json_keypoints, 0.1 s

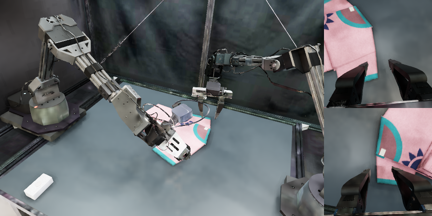R 267 -91 44, -38 -11 -92, -26 96 -1, 45. L 34 -64 48, 56 -37 -74, -49 -87 6, 45. Camera -472 -222 588, 74 34 -57, 43 -90 2
{"right": {"points": [312.7, -77.7, 153.9, 275.7, -122.4, 44.0, 258.5, -59.5, 43.5]}, "left": {"points": [-33.2, -19.0, 136.8, 18.2, -91.9, 50.3, 50.2, -35.9, 46.2]}}

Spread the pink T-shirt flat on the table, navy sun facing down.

{"right": {"points": [311.3, -82.4, 135.6, 272.1, -128.9, 27.3, 255.4, -67.0, 25.7]}, "left": {"points": [-26.7, -17.0, 115.0, 25.7, -86.6, 26.5, 56.8, -30.7, 24.1]}}
